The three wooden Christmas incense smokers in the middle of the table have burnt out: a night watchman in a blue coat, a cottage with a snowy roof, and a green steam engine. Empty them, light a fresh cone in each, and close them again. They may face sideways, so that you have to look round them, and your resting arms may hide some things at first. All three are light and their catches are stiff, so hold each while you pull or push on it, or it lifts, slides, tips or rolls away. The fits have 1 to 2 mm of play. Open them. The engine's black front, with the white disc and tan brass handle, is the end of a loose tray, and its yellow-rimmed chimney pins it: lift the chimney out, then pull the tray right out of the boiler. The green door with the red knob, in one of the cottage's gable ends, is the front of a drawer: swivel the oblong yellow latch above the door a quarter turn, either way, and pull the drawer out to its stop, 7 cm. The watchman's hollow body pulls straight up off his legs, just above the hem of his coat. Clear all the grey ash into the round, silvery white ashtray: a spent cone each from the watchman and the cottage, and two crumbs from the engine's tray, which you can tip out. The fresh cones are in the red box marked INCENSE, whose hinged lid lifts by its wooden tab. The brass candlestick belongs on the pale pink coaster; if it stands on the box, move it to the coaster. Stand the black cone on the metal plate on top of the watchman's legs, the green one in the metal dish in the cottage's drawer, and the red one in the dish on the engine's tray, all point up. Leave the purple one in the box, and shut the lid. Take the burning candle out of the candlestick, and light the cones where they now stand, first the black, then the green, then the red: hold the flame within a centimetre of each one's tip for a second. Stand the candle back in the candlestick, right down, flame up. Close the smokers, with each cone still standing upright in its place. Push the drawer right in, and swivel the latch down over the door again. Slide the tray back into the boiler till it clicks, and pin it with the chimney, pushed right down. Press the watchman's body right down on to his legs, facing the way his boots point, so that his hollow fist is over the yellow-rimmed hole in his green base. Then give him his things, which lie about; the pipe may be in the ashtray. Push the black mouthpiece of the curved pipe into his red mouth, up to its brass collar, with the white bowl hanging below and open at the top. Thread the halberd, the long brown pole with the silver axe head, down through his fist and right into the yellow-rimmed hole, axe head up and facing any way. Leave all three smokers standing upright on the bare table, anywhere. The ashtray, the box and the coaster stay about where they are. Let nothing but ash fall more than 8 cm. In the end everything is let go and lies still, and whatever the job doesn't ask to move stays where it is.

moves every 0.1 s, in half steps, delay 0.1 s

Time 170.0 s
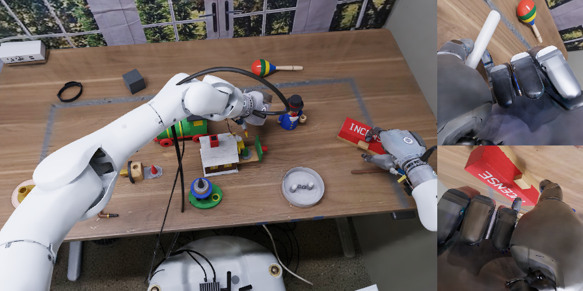C560 R606704367485591539471533410037e617637231 L516698395470562573595516526010e441623306

L501508496
hold
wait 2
L501502494499502504492
L504506484499506508492
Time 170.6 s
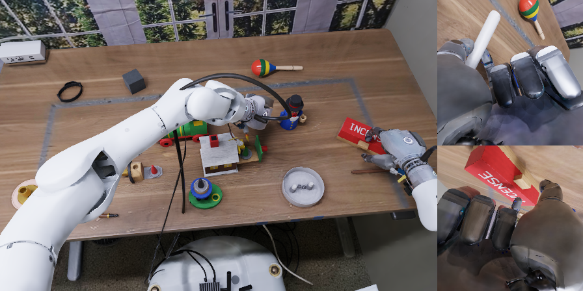C560 R606704367485591539471533410037e617637231 L517700394470561573595517525010e442624306

L509508481499508510492
L509506481501508508492
L507506483501508508492
L505508482499508510492
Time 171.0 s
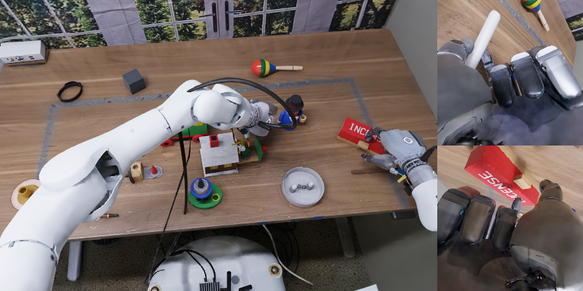C560 R606704367485591539471533410037e617637231 L519702390471560574595522520010e443623306

L501504490499504506492
hold
L496498501
L498500502
